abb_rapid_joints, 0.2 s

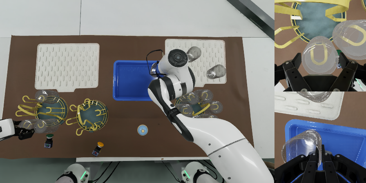R joints 29 26 -8 -95 4 126 104, 638 -143 77, 8 1 -100, -99 -12 -8, 8. L joints 9 -30 9 -149 4 120 47, 352 556 148, 1 0 -100, -48 -88 0, 81. Camera 449 -1 856, 12 -2 -99, -1 -100 2
T_ROB_R: MoveAbsJ [29.1,26.2,-8.3,-95.3,4.3,125.8,103.8], vmax, fine, tool0;
T_ROB_R: g_MoveTo 8.2;
T_ROB_L: MoveAbsJ [8.7,-30.2,9.0,-149.0,4.2,120.4,46.5], vmax, fine, tool0;
T_ROB_L: g_MoveTo 81.2;

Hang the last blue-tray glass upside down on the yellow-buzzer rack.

T_ROB_R: MoveAbsJ [29.1,26.3,-8.4,-95.0,4.3,125.5,103.8], vmax, fine, tool0;
T_ROB_R: g_MoveTo 0.1;
T_ROB_L: MoveAbsJ [8.8,-30.3,9.7,-149.3,3.9,120.2,46.8], vmax, fine, tool0;
T_ROB_L: g_MoveTo 80.3;
